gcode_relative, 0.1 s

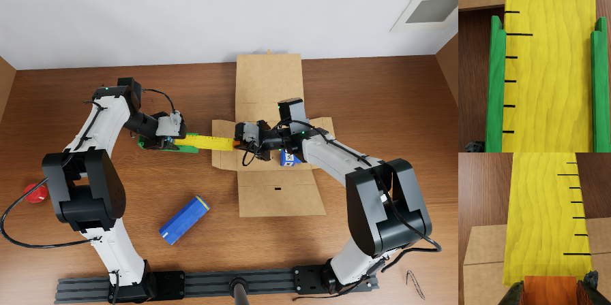R 371 -15 104, 15 86 -49, 99 -13 7, 20. L 397 170 85, -3 -57 -82, -99 12 -4, 47. Camera 68 20 797, 37 -1 -93, -4 -100 -1

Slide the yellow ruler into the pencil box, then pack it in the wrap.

T1 G91 G1 X0.4 Y2.1 Z-0.2 A0.0 B0.0 C0.0 S17.8
T2 G91 G1 X0.0 Y0.0 Z0.0 A0.0 B0.0 C0.0 S36.3
